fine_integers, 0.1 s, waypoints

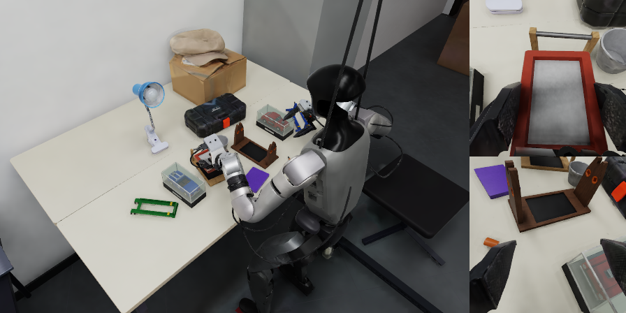R 259 -158 96, 40 77 -50, 92 -35 18, 82. L 380 155 62, 82 -16 -56, -18 -98 2, 65. Camera -321 718 961, 50 -50 -71, -70 -71 0
25864,-15810,9600,-19107,-14628,-12508,8220,37999,15463,6212,26751,-2258,14272,6549

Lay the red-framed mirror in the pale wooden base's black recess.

25866,-15808,9608,-19106,-14631,-12511,8220,38560,15126,4359,26623,-2441,14474,2375
